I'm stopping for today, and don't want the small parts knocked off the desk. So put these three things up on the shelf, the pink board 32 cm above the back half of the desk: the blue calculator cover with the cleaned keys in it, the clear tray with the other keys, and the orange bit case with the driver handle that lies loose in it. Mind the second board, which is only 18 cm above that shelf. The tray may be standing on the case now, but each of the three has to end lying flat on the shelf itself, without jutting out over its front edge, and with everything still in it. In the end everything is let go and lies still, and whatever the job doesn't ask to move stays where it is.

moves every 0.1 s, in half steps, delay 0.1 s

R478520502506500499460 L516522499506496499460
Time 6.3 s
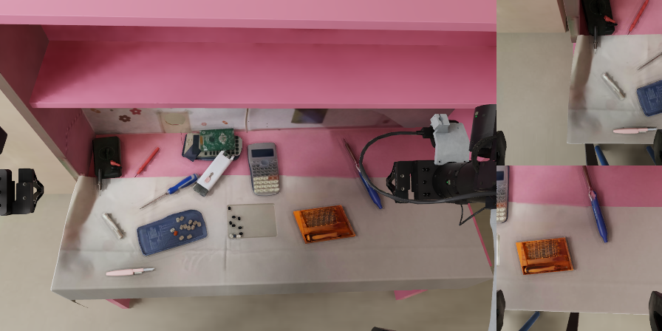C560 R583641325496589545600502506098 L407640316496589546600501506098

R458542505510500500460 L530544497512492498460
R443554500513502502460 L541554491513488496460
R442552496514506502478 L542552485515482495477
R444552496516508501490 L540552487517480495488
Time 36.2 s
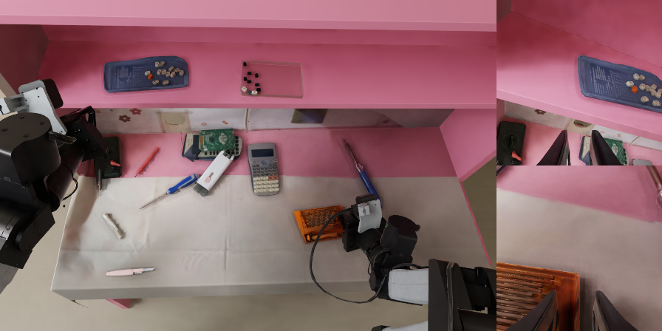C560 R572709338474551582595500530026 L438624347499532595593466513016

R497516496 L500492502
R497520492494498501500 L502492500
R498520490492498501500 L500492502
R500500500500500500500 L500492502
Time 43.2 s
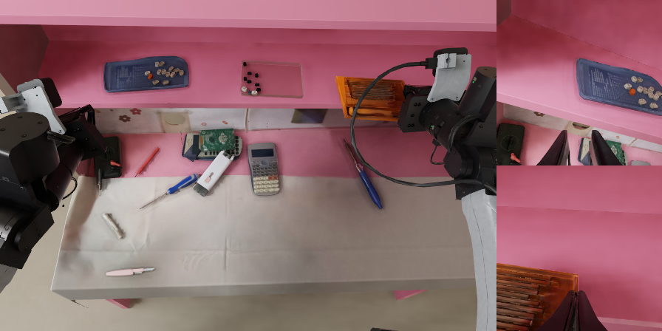C560 R579621365490541590599499512003 L438623347499531595593465513016

R499530573
R498520569
R497508565
R498500545
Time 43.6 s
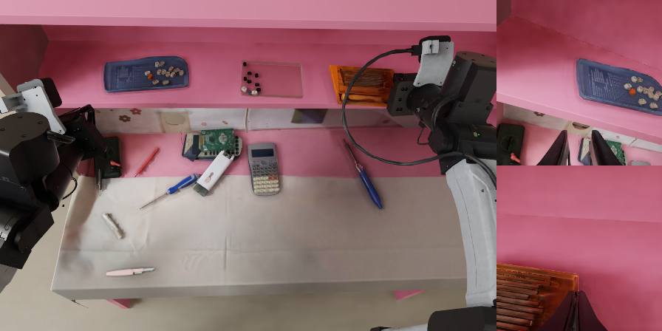C560 R579626377490543590599500512003 L438623347499531595593465513016

R499504539
R498504537
R498506535
R499514529
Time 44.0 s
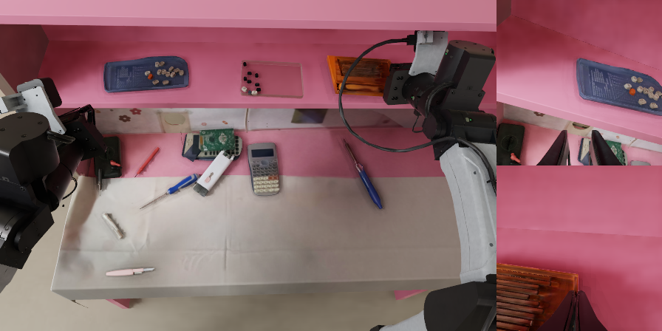C560 R579627383490542590599500512003 L438623347499531595593465513016

R498516523
R499514518
R498518513
R499524508
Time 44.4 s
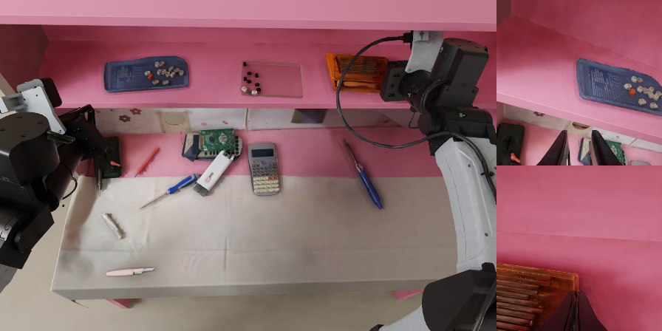C560 R579628386490541591599499511003 L438623347499531595593465513016

R499534506
R498544502492500501497
R498540500492500501497
R498532500494500501497
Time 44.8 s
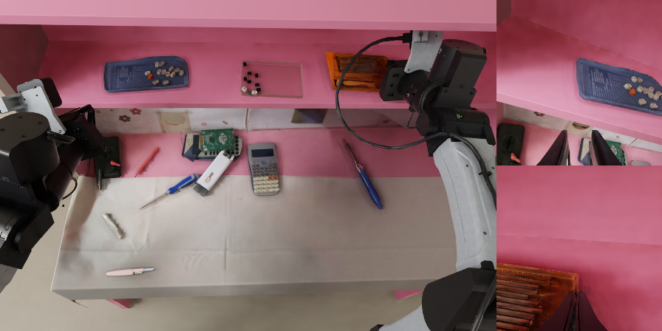C560 R579629387490540591599499511003 L438623347499531595593465513016

R498530500494500501497
R498528500
R498526500
R498526500
R498526500
R498526500
R498526500
R498526500
R498526500
R498526500
R498526500
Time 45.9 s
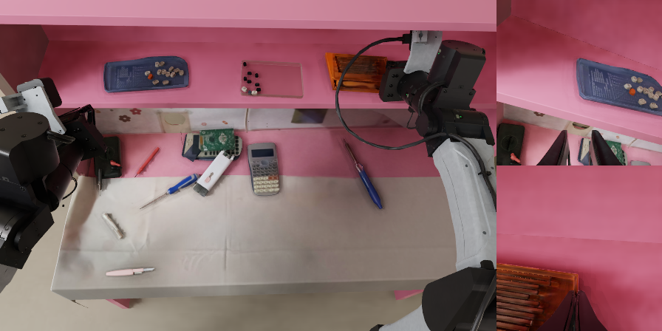C560 R579629387490540591599499511003 L438623347499531595593465513016

R498526500494500499497
R498526498494500499497
R500526500494500499497
R498526498492498499514
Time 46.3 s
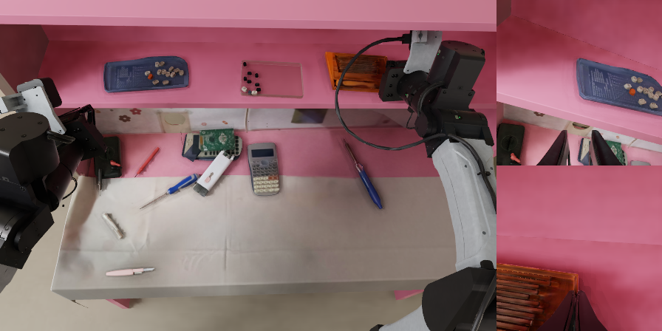C560 R579629387490539592599499511003 L438623347499531595593465513016

R498526498492498499513
R498524500494500499509
R500518500
R500520500494498499500
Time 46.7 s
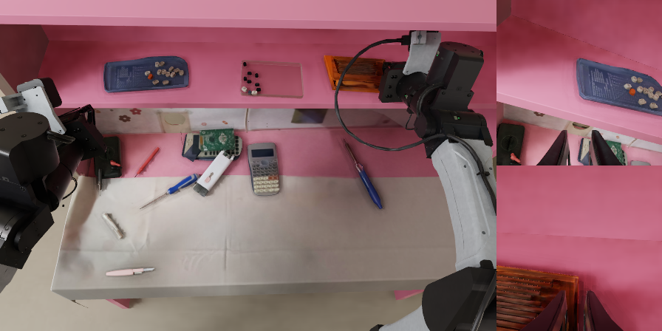C560 R579630387490540591599500511015 L438623347499531595593465513016

R500520500494498499500
R500494498502498498500
R501472496508498499500
R502452479514500498500
R501434461520498499500
R503428435518498499500
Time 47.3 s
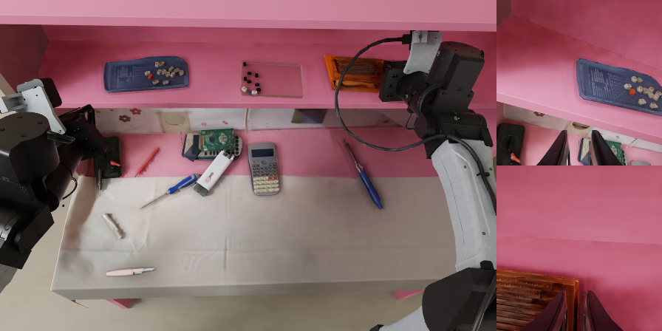C560 R579628386490537592599500511015 L438623347499531595593465513016

R506430416516498499500
R504446428512498498500
R506462428506498499500
R511476425
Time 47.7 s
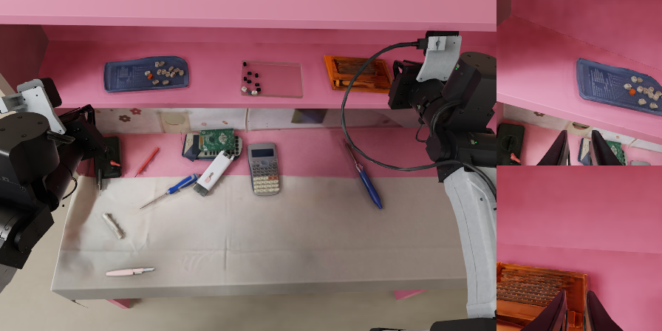C560 R577618375489529595599499511015 L438623347499531595593465513016

R513478421
R508474440
R505476448
R507488456
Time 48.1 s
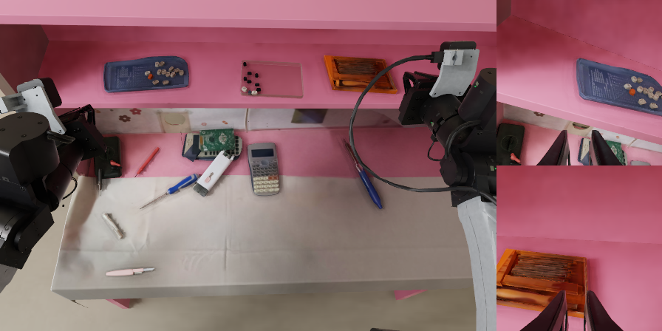C560 R578614364489528595599500511015 L438623347499531595593465513016

R509492456
R507488460
R506488464
R505490471
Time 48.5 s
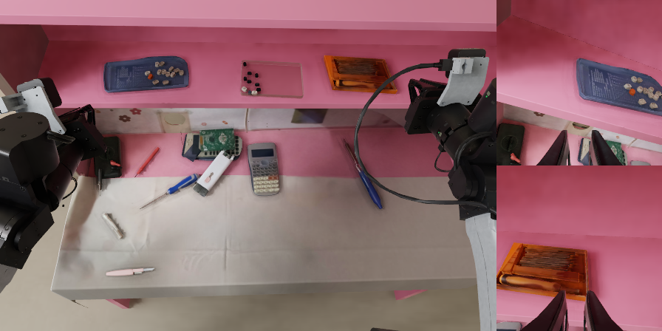C560 R579612359489529595599500511015 L438623347499531595593465513016

R506496475
R506496475
R508494474
R506492475
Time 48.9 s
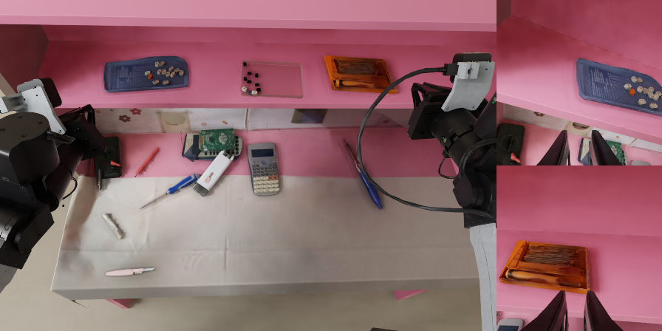C560 R579611356489529595599500511015 L438623347499531595593465513016

R507494481
R505496485
R504498489
R505498491
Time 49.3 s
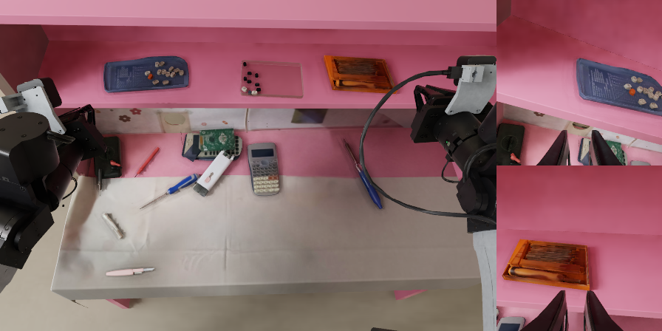C560 R579611354489529595599501511015 L438623347499531595593465513016

R505500491
R505500491
R505500491
R505500491
R505500491
R503498491
R501498496
hold
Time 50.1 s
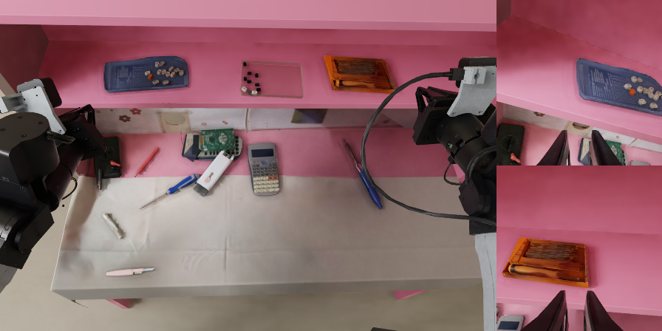C560 R579611353489529595599500511015 L438623347499531595593465513016

hold
hold
hold
hold
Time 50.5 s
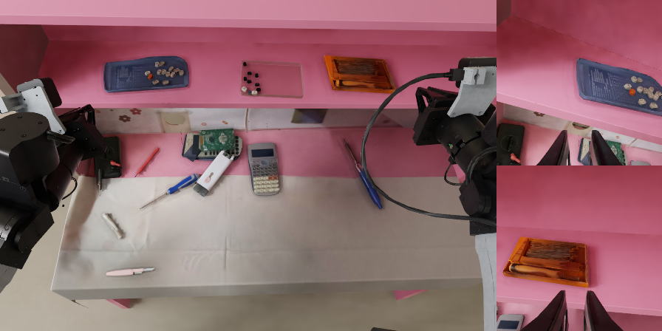C560 R579611353489529595599499512015 L438623347499531595593465513016

hold
hold
hold
hold
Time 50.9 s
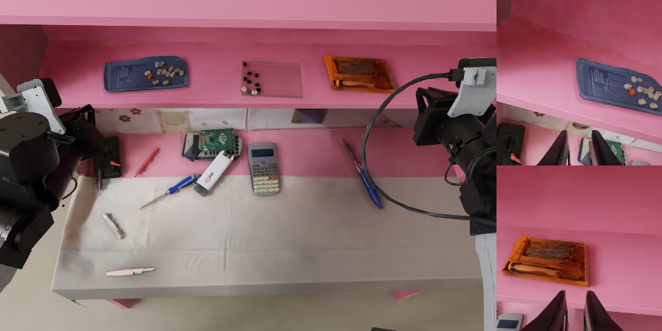C560 R580611353489529595599499512015 L438623347499531595593465513016

hold
hold
hold
hold
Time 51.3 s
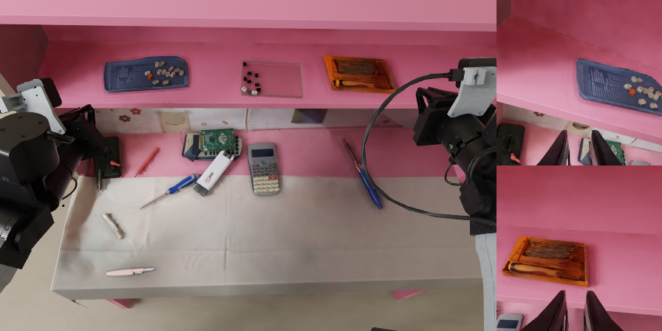C560 R580611353489529595599499512015 L438623347499531595593465513016

done
